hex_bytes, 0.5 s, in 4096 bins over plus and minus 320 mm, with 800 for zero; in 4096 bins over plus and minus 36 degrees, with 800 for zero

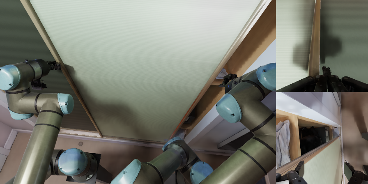R 382 655 377, 4 94 34, -18 34 -92, 79. L -395 656 551, 7 64 76, -100 -1 10, 0. Camera 1578, 2 86 51, 100 -2 0

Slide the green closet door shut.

80080080080080080019E7FF744800800800800FFE
